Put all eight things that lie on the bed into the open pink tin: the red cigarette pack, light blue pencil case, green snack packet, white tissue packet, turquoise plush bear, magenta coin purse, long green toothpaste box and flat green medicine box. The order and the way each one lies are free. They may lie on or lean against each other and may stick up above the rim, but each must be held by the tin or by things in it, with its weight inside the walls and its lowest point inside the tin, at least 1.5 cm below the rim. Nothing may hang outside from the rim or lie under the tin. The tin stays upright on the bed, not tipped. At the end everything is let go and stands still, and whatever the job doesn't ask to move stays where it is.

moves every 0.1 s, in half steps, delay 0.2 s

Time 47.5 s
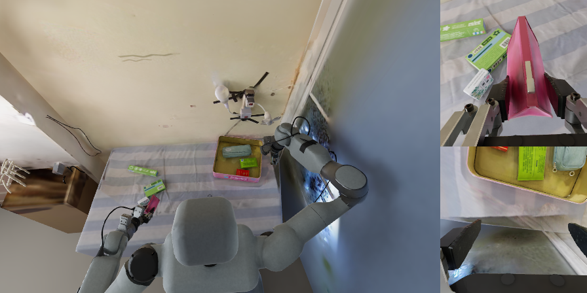C558 R572790414498598521489479597100e618689324 L413807350524568570594501467036e385733208

L558504530498512502490
L570500536498514502490
L547500527498508500490
L549498527500510500490e450486572
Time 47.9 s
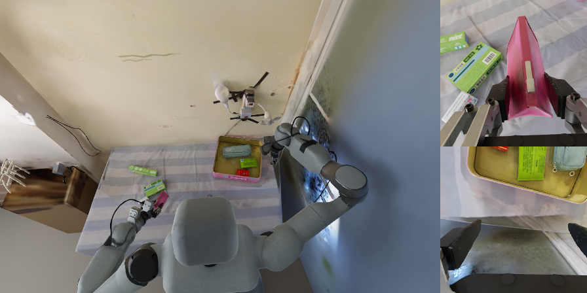C558 R572790414498598521489479597100e618689324 L423808356527569567592501461036e375733220

L556502532498512500490e436474596
L568504536498514502490
L545502526500508502490
L545502524500510500490e463472592
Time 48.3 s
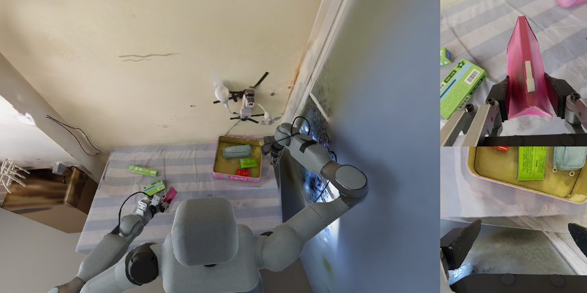C558 R572790414498598521489479597100e618689324 L435808363532570564589501454036e364731238

L556504532498512500490e468486603
L559504538497514504490
L545500528500508502490
L550494535503508496490e513562538
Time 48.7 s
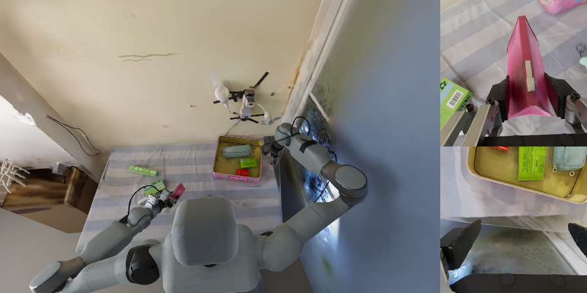C558 R572790414498598521489479597100e618689324 L444809367535572560585501448036e360733252

L556500536500510498490e515564553
L563498543500512500490
L548496531500510500490
L548496533500508498490
